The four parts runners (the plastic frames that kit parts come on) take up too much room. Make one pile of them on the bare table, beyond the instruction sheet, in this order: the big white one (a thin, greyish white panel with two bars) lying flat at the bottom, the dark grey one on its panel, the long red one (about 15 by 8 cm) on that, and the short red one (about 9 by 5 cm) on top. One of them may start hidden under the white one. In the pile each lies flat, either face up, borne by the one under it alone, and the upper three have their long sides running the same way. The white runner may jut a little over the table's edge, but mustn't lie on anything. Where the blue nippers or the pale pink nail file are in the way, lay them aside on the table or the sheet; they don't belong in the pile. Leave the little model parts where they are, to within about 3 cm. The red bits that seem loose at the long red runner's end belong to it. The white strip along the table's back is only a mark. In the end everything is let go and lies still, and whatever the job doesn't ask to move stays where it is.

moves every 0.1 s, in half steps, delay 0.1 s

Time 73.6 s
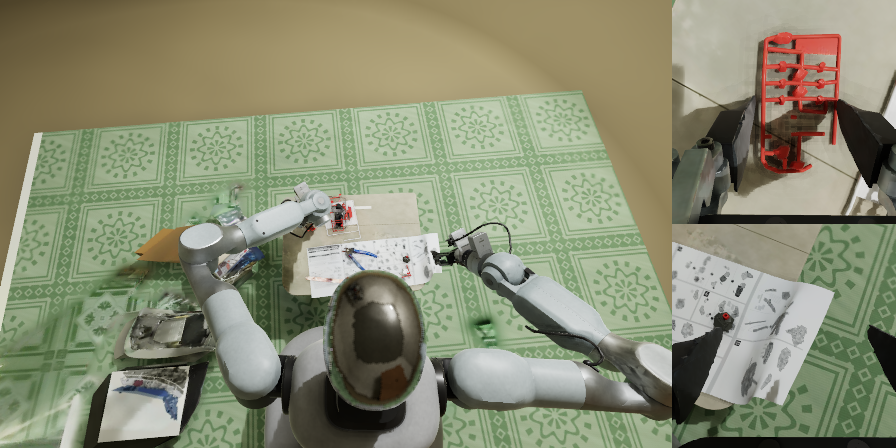C568 R587799351476582552590499543088e655701244 L476833388486596523586500550048e417727323

L504500500500500500482
L504500500500500500482
L504500500500500500491
L504500500500500498491
L504464500500500498491
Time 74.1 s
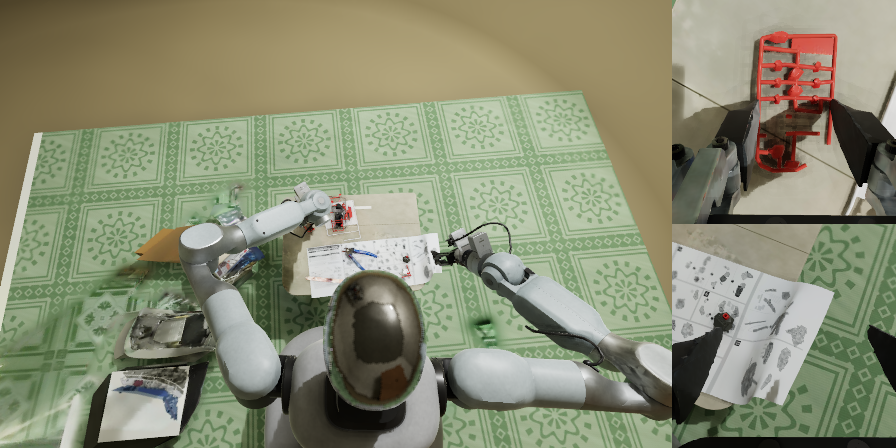C568 R587799351476582552590499543088e655701244 L476833388486596523586500550043e417727323

L502430500
L504442506
L506478502
L502502494
Le500510496
